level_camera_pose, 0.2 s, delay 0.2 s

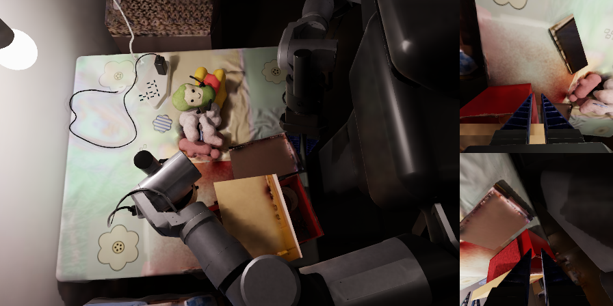R 204 812 248, 16 89 -44, 91 -30 -27, 21. L -109 834 106, -1 100 0, -25 0 97, 21. Camera 956, 0 96 28, 100 0 0
R551703312516589456591470473021 L473709276499600500475500597021

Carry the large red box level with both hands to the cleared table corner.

R551700305516589456597478490027 L476712261513599504470500595020
